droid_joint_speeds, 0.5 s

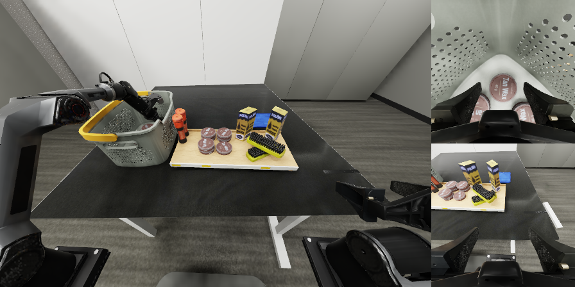R joints 5 -4 -28 -4 72 1, 90 -338 202, 78 -2 -63, -2 -100 1, 106. L joints 4 142 -123 -22 57 53, 567 252 55, 31 -32 -90, -70 -72 2, 89. Camera -22 -24 439, 73 -2 -68, -4 -100 -1

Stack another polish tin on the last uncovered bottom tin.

[0.00, 0.00, 0.00, 0.00, 0.00, 0.00, 0.01, 0.00, 0.04, 0.09, -0.04, -0.12, 0.07, 0.15]
